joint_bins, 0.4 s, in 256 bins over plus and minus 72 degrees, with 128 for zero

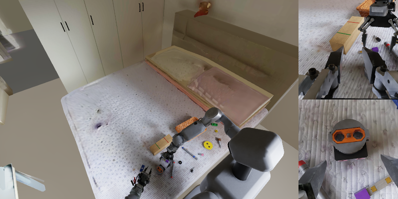R joints 20 72 -96 82 61 -15 -21, 408 97 73, -6 49 -87, 99 13 0, 83. L joints -32 -15 117 -93 -57 -45 22, 411 253 220, 47 -82 -34, -88 -44 -15, 29. Camera 41 520 1495, 56 -40 -73, -58 -81 0

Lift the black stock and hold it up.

127 130 128 126 128 128 128 244 134 130 119 128 129 130 130 87
